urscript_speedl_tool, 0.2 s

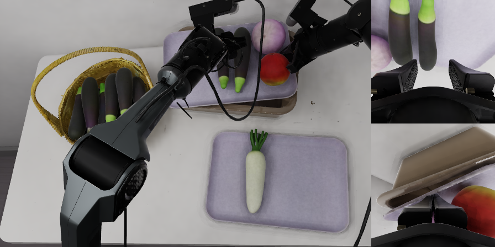R 100 754 515, -60 76 24, -53 -16 -83, 0. L -56 694 510, 0 81 58, -99 8 -11, 48. Camera 863, -15 89 43, 99 17 0

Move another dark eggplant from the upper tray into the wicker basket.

speedl(in_tool([0.000, 0.000, 0.000, 0.00, 0.00, 0.00]), a=5) # right
rq_move(255) # right
speedl(in_tool([0.055, -0.034, 0.068, 0.03, 0.00, 0.01]), a=5) # left
rq_move(144) # left
